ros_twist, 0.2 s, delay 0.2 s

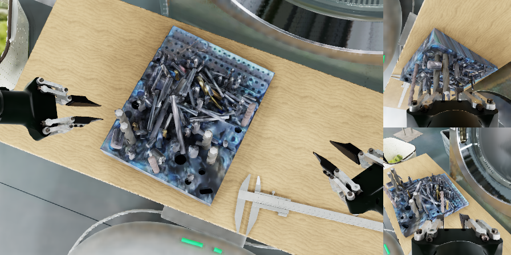R 382 -111 510, 41 58 -71, 81 -59 -1, 29. L 333 249 435, 35 -61 -71, 86 51 -1, 22. Camera 202 34 1221, 20 7 -98, 34 -94 0

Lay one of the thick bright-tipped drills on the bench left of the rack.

right_twist: {linear: {x: 0.000, y: 0.000, z: 0.000}, angular: {x: 0.00, y: 0.00, z: 0.00}}
right_gripper: {position: 0.029}
left_twist: {linear: {x: 0.023, y: -0.050, z: -0.062}, angular: {x: 0.00, y: 0.00, z: 0.00}}
left_gripper: {position: 0.021}
